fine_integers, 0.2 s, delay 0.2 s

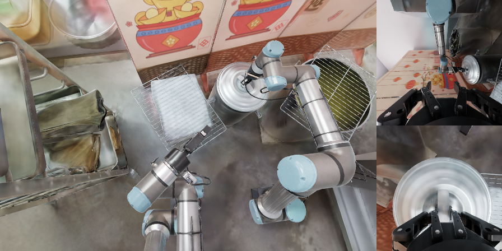R 701 -146 412, -1 0 -100, -53 85 1, 31. L 391 183 737, 64 -77 -4, 0 5 -100, 68. Camera 293 288 1302, 21 -8 -97, -11 -99 6
70139,-14643,41192,8606,-30161,-82,3140,39070,18318,73701,-6457,18602,-17663,6750

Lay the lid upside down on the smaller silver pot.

70148,-14666,42643,8609,-30226,-41,44,39128,17878,73914,-6632,18334,-18023,6757
